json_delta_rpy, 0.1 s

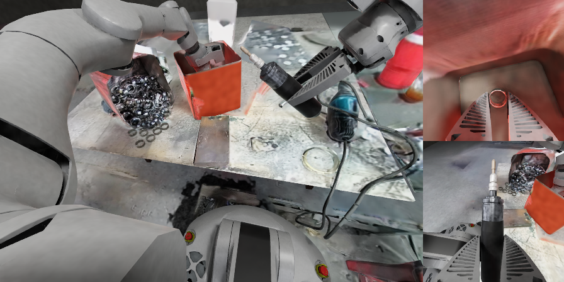R 401 -41 280, -9 65 -75, 99 11 -3, 46. L 745 231 51, 30 -24 -92, -91 -35 -21, 37. Base. Head 15 50. Camera 33 39 519, 62 23 -75, 23 -97 -10

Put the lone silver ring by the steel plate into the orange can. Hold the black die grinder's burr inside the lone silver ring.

{"right": {"grip": 0.24}, "left": {"position": {"x": 0.0, "y": 0.0, "z": -0.4}, "rotation": {"roll": 0.0, "pitch": -0.1, "yaw": -0.2}, "grip": 0.22}}
